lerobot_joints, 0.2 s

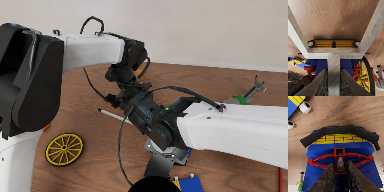R joints 50 94 58 -43 25 -114, 255 -58 89, 43 -16 -89, 33 94 -1, 15. L joints -22 121 96 -62 30 -95, 348 11 101, -15 -48 -87, 94 -33 1, 14. Camera -25 2 567, 70 4 -71, 9 -100 3
{"right_j1.pos": 50.4, "right_j2.pos": 93.8, "right_j3.pos": 57.8, "right_j4.pos": -43.2, "right_j5.pos": 24.9, "right_j6.pos": -113.5, "right_grip.pos": 17, "left_j1.pos": -21.8, "left_j2.pos": 121.3, "left_j3.pos": 96.1, "left_j4.pos": -61.6, "left_j5.pos": 30.3, "left_j6.pos": -94.7, "left_grip.pos": 15}

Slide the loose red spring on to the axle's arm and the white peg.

{"right_j1.pos": 48.8, "right_j2.pos": 94.1, "right_j3.pos": 58.9, "right_j4.pos": -43.2, "right_j5.pos": 26.8, "right_j6.pos": -114.2, "right_grip.pos": 12, "left_j1.pos": -21.8, "left_j2.pos": 121.2, "left_j3.pos": 96.1, "left_j4.pos": -61.5, "left_j5.pos": 30.4, "left_j6.pos": -94.9, "left_grip.pos": 0}
